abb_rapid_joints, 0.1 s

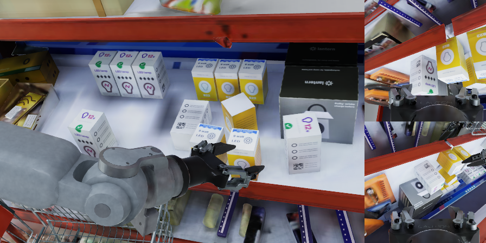R joints 11 -25 -61 126 -65 12 12, 417 -328 201, 79 45 -42, -16 80 57, 71. L joints -34 -57 86 -121 79 2 46, 482 -97 126, 67 -55 -51, 64 77 1, 76. Camera -3 -188 705, 68 28 -68, 20 -96 -20
T_ROB_R: MoveAbsJ [10.8,-24.9,-61.3,125.5,-64.9,12.4,12.3], vmax, fine, tool0;
T_ROB_R: g_MoveTo 70.6;
T_ROB_L: MoveAbsJ [-34.2,-57.4,86.4,-121.5,79.0,2.1,45.5], vmax, fine, tool0;
T_ROB_L: g_MoveTo 75.8;

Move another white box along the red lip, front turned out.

T_ROB_R: g_MoveTo 71.6;
T_ROB_L: MoveAbsJ [-36.4,-53.9,86.6,-116.3,81.9,-2.9,29.4], vmax, fine, tool0;
T_ROB_L: g_MoveTo 76.3;
